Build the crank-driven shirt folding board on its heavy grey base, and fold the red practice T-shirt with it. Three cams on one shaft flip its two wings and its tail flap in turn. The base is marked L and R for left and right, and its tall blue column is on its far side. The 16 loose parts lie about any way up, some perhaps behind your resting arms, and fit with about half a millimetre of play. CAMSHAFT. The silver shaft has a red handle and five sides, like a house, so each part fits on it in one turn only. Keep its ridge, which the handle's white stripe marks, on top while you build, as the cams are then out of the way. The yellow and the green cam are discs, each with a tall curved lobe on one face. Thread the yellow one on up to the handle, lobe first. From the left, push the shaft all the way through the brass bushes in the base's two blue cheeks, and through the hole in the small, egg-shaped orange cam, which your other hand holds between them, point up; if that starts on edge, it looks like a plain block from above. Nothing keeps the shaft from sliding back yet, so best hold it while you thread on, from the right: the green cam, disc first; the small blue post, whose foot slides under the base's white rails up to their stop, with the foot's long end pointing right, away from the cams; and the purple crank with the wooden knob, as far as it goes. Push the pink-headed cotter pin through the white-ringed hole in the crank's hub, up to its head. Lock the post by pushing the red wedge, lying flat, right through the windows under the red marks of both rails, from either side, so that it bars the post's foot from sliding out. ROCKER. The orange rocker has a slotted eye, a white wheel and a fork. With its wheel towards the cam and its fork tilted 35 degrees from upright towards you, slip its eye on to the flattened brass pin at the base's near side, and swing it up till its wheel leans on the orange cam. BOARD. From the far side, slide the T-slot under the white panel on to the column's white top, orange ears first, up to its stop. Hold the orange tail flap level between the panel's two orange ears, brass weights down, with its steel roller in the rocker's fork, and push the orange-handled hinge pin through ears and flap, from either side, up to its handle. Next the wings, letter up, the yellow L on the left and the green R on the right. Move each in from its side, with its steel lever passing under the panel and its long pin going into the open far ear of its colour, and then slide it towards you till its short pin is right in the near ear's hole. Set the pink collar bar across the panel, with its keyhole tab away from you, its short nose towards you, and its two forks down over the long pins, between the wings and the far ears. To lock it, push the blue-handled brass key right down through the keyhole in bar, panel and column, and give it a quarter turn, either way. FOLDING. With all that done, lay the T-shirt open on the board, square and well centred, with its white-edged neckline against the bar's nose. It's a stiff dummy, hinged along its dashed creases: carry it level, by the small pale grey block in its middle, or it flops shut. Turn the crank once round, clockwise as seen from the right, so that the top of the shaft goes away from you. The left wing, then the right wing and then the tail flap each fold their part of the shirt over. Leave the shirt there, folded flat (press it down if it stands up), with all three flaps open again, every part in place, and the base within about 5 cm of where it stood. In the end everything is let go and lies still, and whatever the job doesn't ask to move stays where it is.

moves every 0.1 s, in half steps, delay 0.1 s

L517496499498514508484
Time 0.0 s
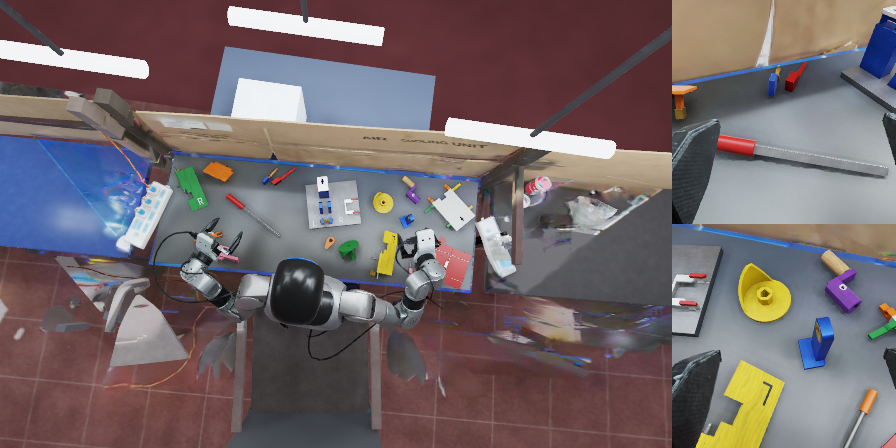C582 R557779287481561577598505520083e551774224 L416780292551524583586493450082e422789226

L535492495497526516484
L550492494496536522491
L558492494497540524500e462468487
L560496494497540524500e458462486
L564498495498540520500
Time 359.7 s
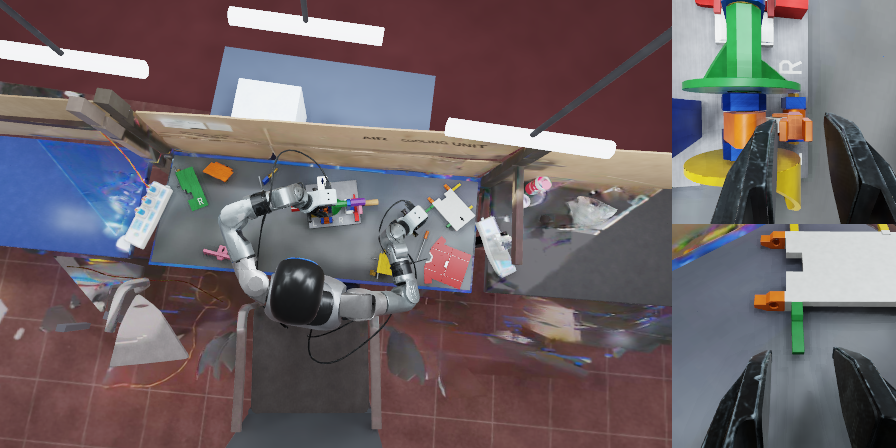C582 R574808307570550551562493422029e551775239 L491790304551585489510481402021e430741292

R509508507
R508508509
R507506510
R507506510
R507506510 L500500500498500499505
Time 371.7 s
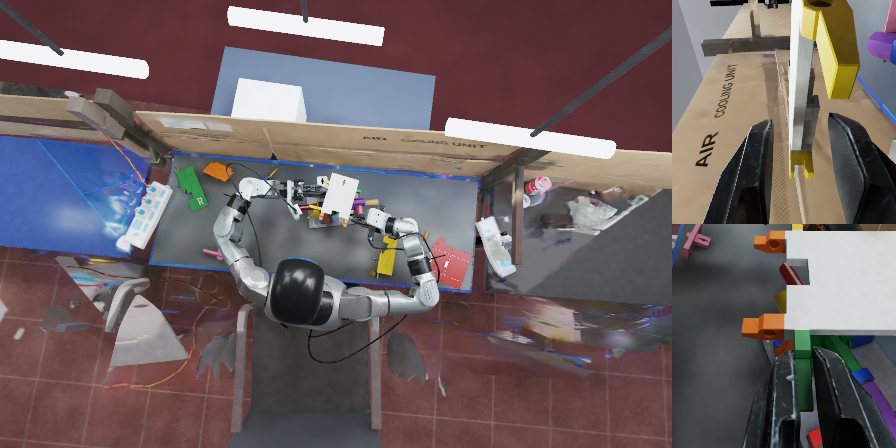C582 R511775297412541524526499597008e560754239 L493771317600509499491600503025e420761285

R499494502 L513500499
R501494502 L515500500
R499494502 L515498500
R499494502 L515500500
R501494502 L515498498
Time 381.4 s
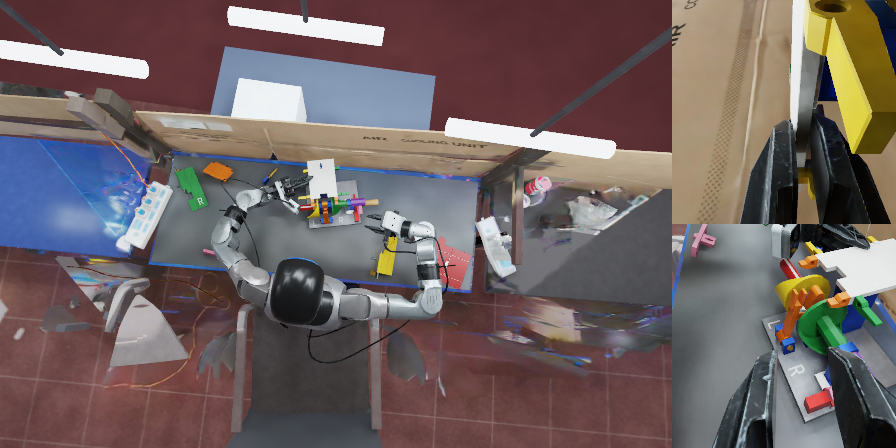C582 R521770294412541525527500596023e560749235 L480784331593500536500600500006e416768279

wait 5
L501500498
L502500494
L502500494
L502500494
L502500494
L502500494
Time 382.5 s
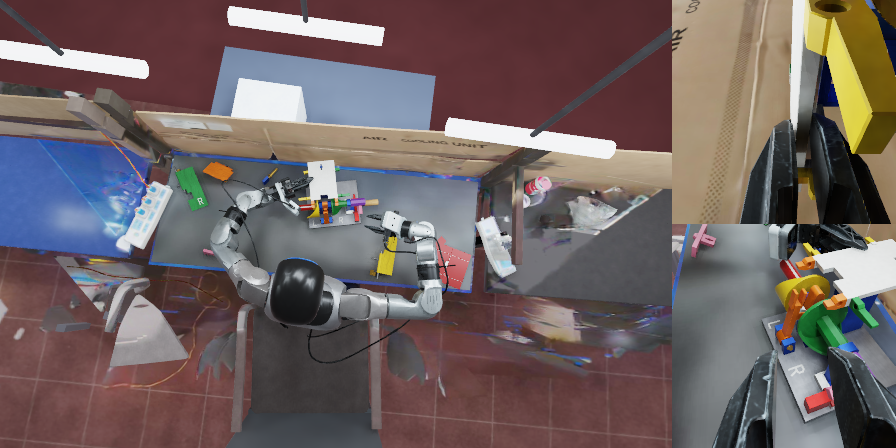C582 R521770294412541525527500596023e560749235 L481784330593500536500600501006e415768278

L502500494
L502500494
L502500492
L502500492
L503500490
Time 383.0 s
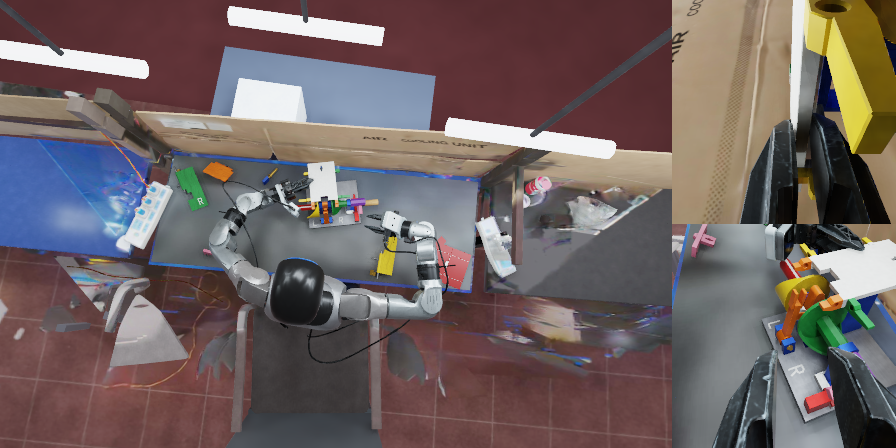C582 R521770294412541525527500596023e560749235 L481784329593500536500600501006e414768277

L503500490
L503500490
L503500488
L503500488
L505500489
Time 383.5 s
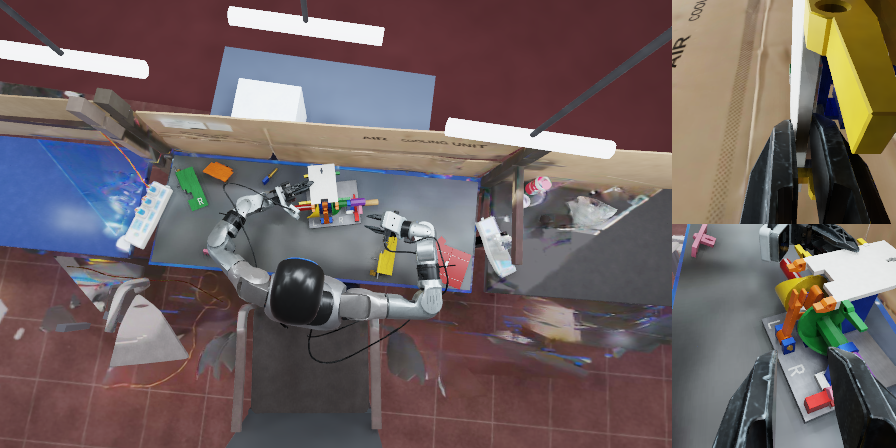C582 R521770294412541525527500596023e560749235 L481784326593500536500600501006e413769276

L505500491
L503500488
L504502487
L504500487
L504500487
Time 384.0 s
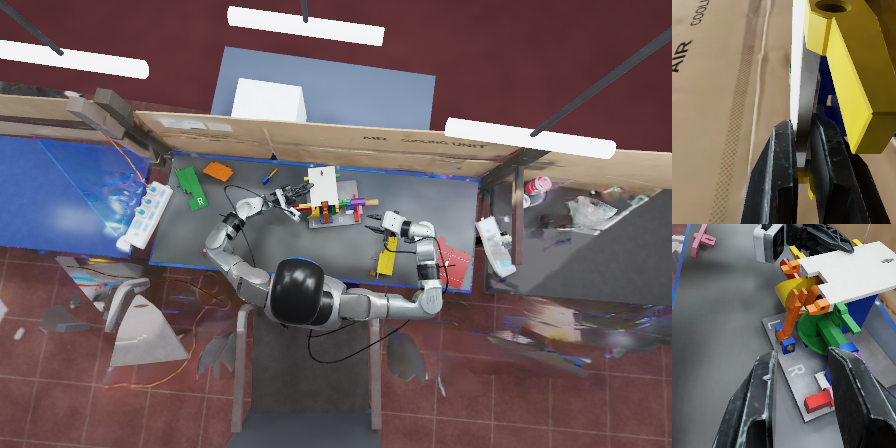C582 R521770294412541525527500596023e560749235 L481784325593500537500600501006e412769275

L505500489
L503500490
L503500488
L504500487
L504500487
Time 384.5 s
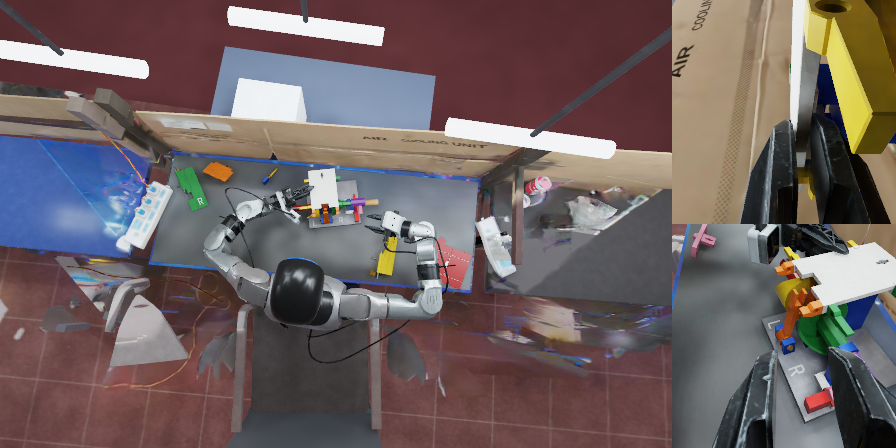C582 R521770294412541525527500596023e560749235 L481784323593500536500600501006e411769273

L504500487
L504500487
L504500487
L504500487
L505500491
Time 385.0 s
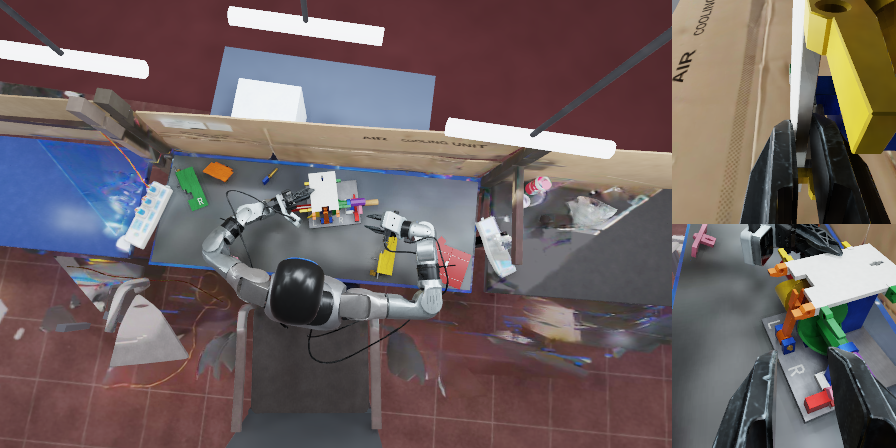C582 R521770294412541525527500596023e560749235 L482784320593500536500600501006e410768272

L505500491
L503500490498504499494
L503500488
L505500491
L507502490
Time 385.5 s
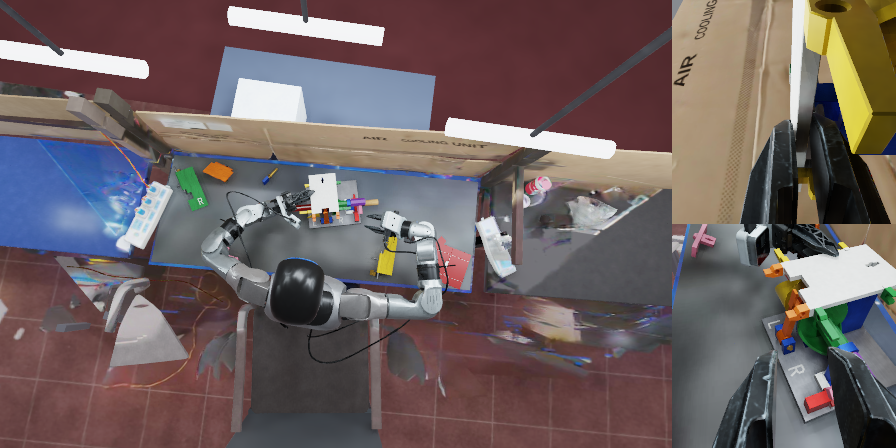C582 R521770294412541525527500596023e560749235 L482784319593500536500600501006e409768271

L508502488498504499494
L511504484496506499494
L511504482496508499494
L511504482496508499494
L511504482496508499494
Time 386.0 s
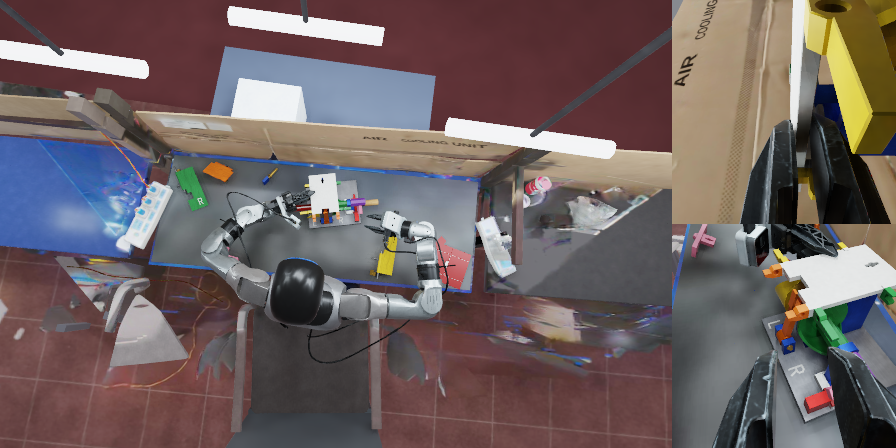C582 R521770294412541525527500596023e560749235 L482784319593500536500600501006e409768271

L511504484496508499494
L510504488498506499494
L507502491
L504502495498502499494
L503500497
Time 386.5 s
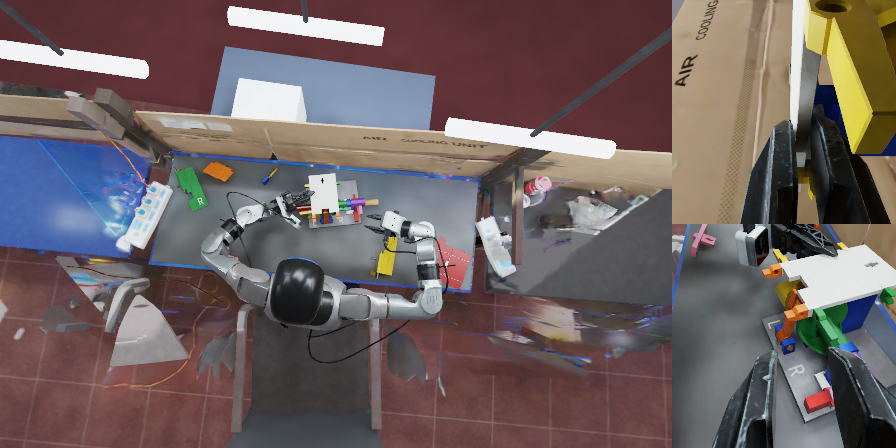C582 R521770294412541525527500596023e560749235 L482784319593500536500600501006e409768271

L502500501500500500494
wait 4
L499500502
L497498503500498500494
L497498503500498500517
L499498504500498500517
R509496505512498489506 L484500499500498500513
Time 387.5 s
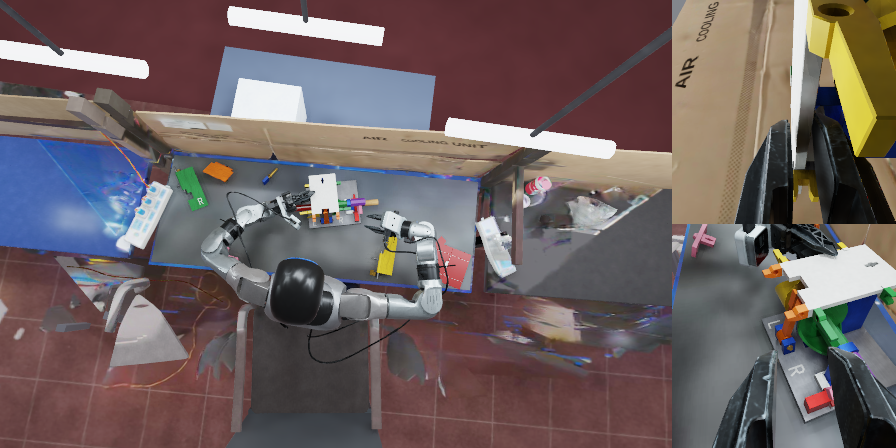C582 R521770294412541525527500596023e560748235 L482784318594499535500600501020e408768271

R516490509524496476506 L468502495
R525490514531494465500 L449502488
R527490516531494463500 L443500481
R529494517529494463500 L433494487490490493508
R532492518529496463500 L429488494477484487508
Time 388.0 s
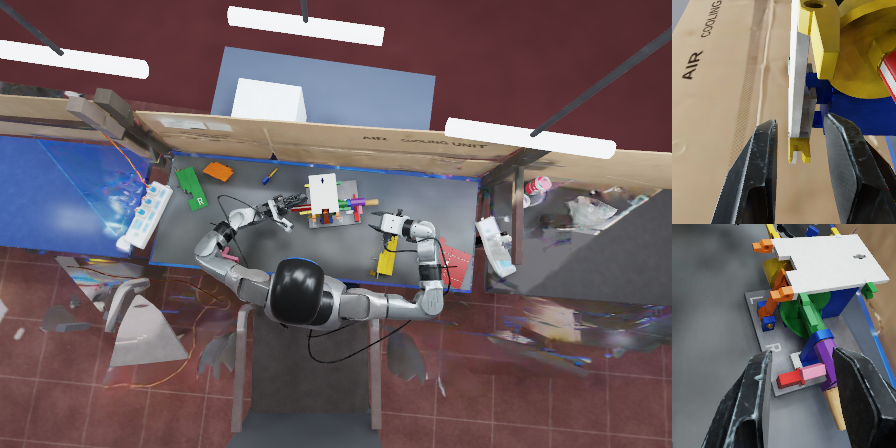C582 R525768295421555529520477595029e561746235 L472785315593500536501600499024e405764267

R532494518528496460500 L424482505468476482505
R532494518528496460500 L423482507466474480500
R535498516524494459500 L423486507466472480500
R535498514524492459500 L423490507466472482500
R538500513522492459500 L423496507464474481500
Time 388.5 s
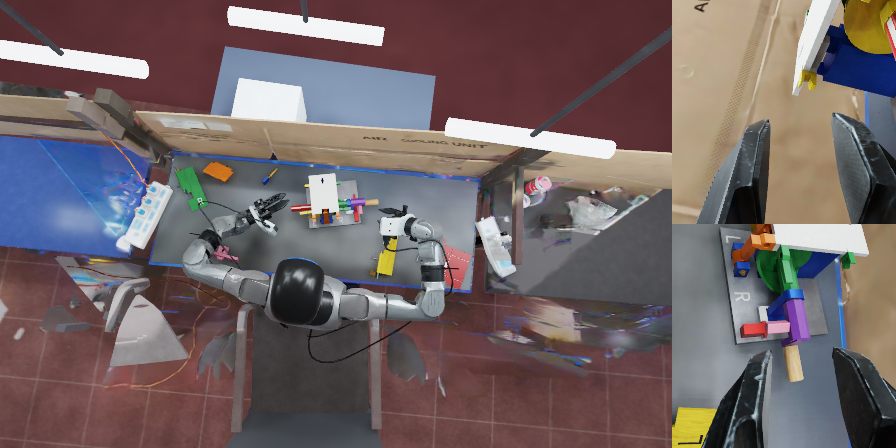C582 R532768298438569537505456590029e560742235 L457782315586499552516596475029e400756261

R538502513523492457500 L421498508464474481500
R538504513521492456500 L418504512465472484500
R540504512520490458500 L416506511465472484500
R541506508518490457500 L418510510463472483500
R543506508517488457500 L418514510463472485500
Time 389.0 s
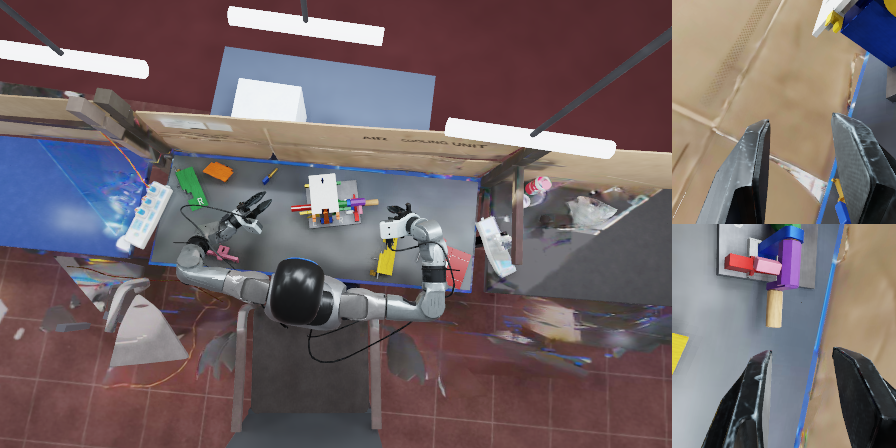C582 R539769300458579545483445582029e560740234 L442781316576502565536582456029e398750258

R544508506515488456500e500506500 L418516512462472487500
R543510508515486456500e502512501 L418518512462472487500
R549516504513484456500 L415522513462472487500
R551516502513484456500 L418526512464470488500
R554520501510482459500 L417528514464470488500
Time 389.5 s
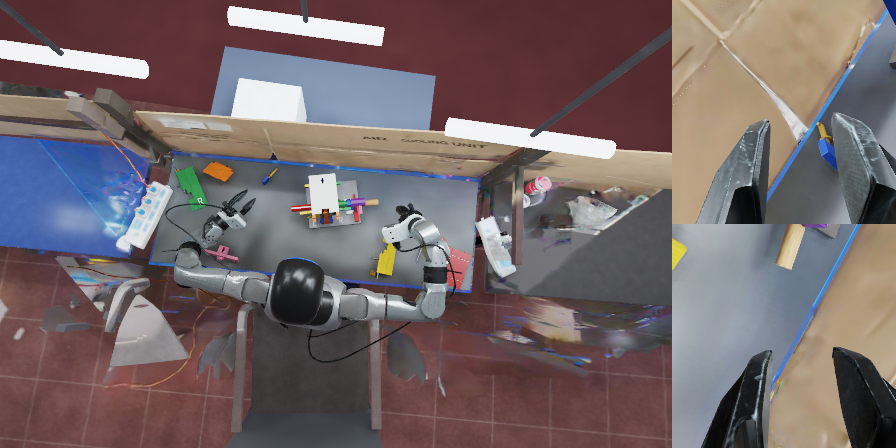C582 R548772301480585549456447573029e560741234 L428784318564512575555562444029e398748256

R554524499508480459500 L419532512462472487500
R557530496505478460500 L419534514462472487500
R559538490501478459500 L420536517462470487500
R563546485497476460500 L423544515460470488500
R566552480495474461500 L425546516460470488500
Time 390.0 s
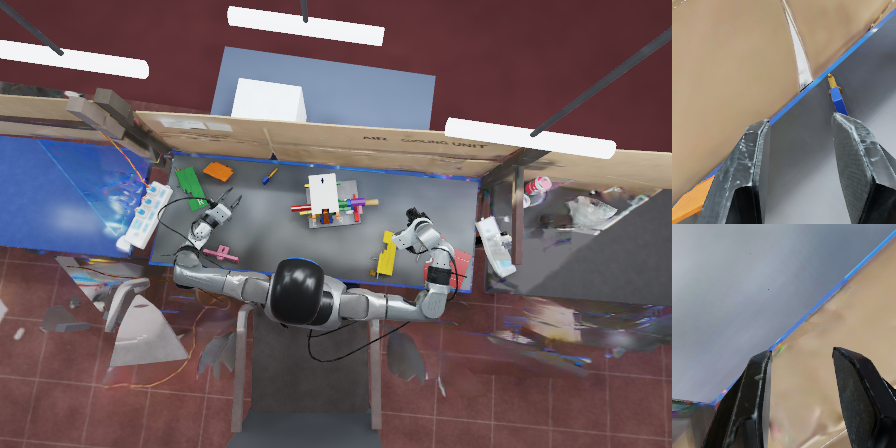C582 R559779300497586550431462561029e560743234 L415790322553525581572538441029e398749256

R566560473488472463500 L429548517462472489500
R563562470485474466500 L430548517463474489500
R546546476486482475500 L443536511473480494500
R540550470483484480500 L445534511474480497500
R533546472482482482500 L449534512476480497500
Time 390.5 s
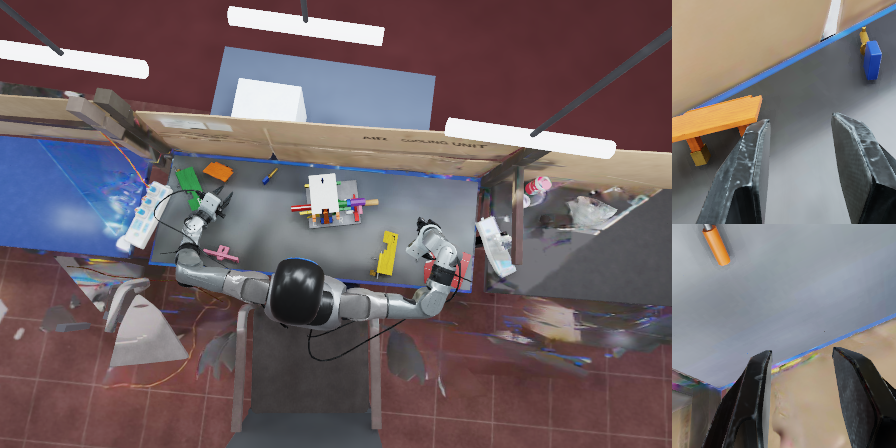C582 R570790295506590544415481549029e561748236 L407799325546538581582516446029e398751257

R534552470480482484500 L451536513474480495500
R526534476485490487500 L457522504484486499500
R519532476486492492500 L460518503485488500500
R510530480487492494500 L463518504487488502500
R512532479485492494500e499488502 L463518506487488502500
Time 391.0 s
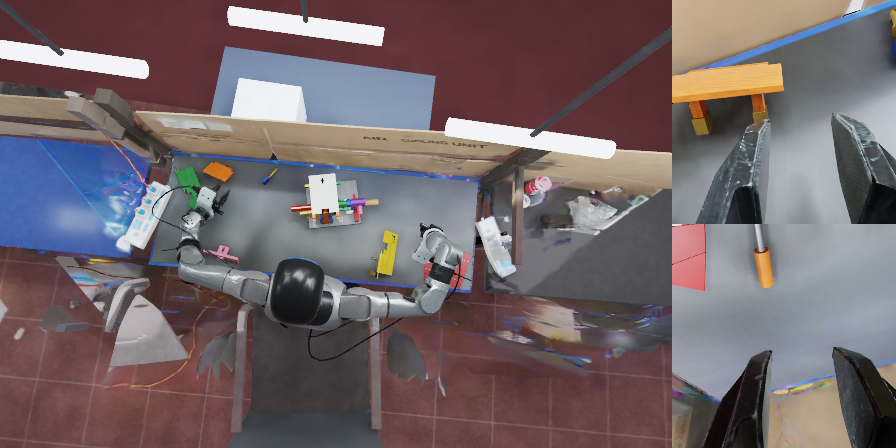C582 R574798290508594534409493542029e560749237 L403805328541546579587504452029e399754259

R509526482487494494500e501484502 L464516502487488502500
R510520486490494493500 L466514501489490501500
R505520489493496496500 L469510499491492502500
R507514491493496496500 L469508499493492504500
R507512491495496496500 L469506499494492505500
